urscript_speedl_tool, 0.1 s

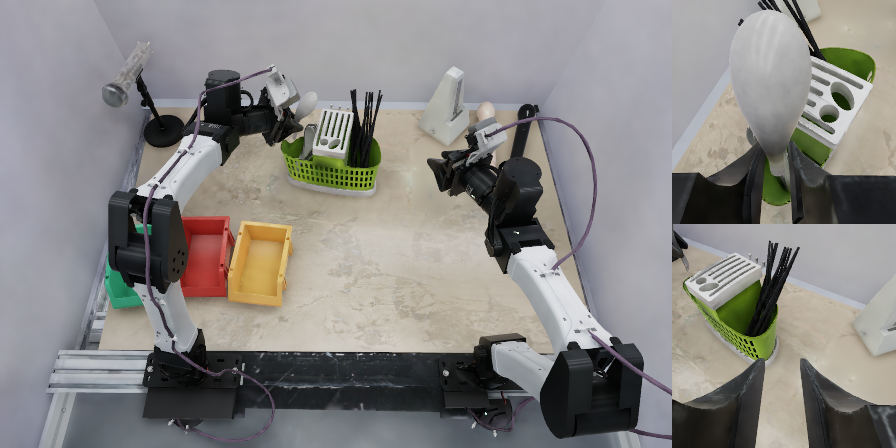R 208 696 518, -50 10 86, 87 1 50, 30. L -83 741 648, 83 32 47, 43 19 -88, 16. Camera 975, 0 88 47, 100 0 0

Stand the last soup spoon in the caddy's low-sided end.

speedl(in_tool([0.000, 0.000, 0.000, 0.00, 0.00, 0.00]), a=5) # right
rq_move(164) # right
speedl(in_tool([-0.072, 0.018, 0.023, -0.02, -0.03, -0.05]), a=5) # left
rq_move(255) # left
